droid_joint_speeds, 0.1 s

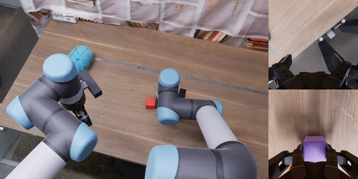R joints -170 -64 107 -134 -90 100, 542 -17 34, 0 0 -100, -100 0 0, 39. L joints -203 -116 116 -90 -89 17, 334 251 305, 0 1 -100, -65 -76 -1, 85. Camera 25 -17 1132, 47 12 -87, 24 -97 0

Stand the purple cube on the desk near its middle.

[0.00, 0.01, -0.02, 0.03, 0.00, 0.00, 0.25, 0.00, 0.00, 0.00, 0.00, 0.00, 0.00, 0.00]
